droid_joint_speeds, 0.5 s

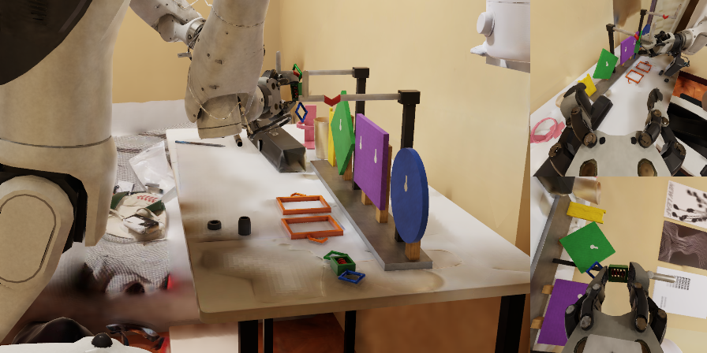R joints 10 -101 -60 -96 -102 48 62, 395 171 226, 61 79 -4, -14 16 98, 35. L joints 6 12 29 -95 49 -40 49, 323 399 273, 61 -76 -23, -78 -63 2, 99. Camera 215 -1115 445, 10 95 -29, 99 -10 0

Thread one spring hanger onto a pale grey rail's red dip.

[-0.32, 0.14, 0.23, 0.18, -0.20, -0.07, 0.06, 0.60, 0.00, 0.00, 0.00, 0.00, 0.00, 0.00, 0.00, 0.17]
